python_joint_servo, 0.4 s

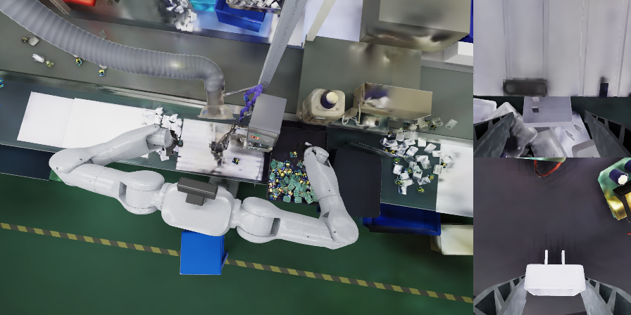R joints -79 -4 47 -100 -69 -29 29, 374 -454 78, 39 -10 -91, 26 97 0, 37. L joints 70 -3 -31 -128 -4 46 -48, 209 288 68, 0 0 -100, -99 -12 0, 60. Camera 124 -97 1142, 10 2 -100, 23 -97 0
right.servo_j([-1.384, -0.068, 0.829, -1.750, -1.210, -0.498, 0.505])
right.gripper.move(0.037)
left.servo_j([1.219, -0.059, -0.546, -2.238, -0.077, 0.805, -0.842])
left.gripper.move(0.060)

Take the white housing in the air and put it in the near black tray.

right.servo_j([-1.384, -0.071, 0.829, -1.747, -1.208, -0.496, 0.508])
right.gripper.move(0.050)
left.servo_j([1.221, -0.059, -0.545, -2.235, -0.077, 0.806, -0.842])
left.gripper.move(0.061)
